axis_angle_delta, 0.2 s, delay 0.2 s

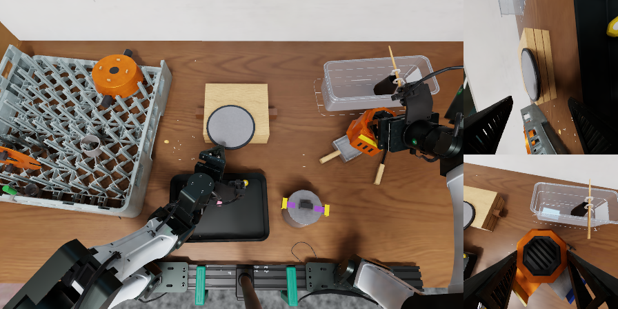R 344 -315 214, 62 15 -77, 23 -97 0, 68. L 296 77 85, 84 -31 -45, -42 16 -89, 79. Camera 64 35 789, 33 1 -94, 1 -100 0

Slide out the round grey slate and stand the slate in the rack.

right position: 0.0 0.0 0.0; gripper: 2.7
left position: 1.8 -0.5 0.9; rotation: -0.51 -0.86 0.03 2.7; gripper: 8.0
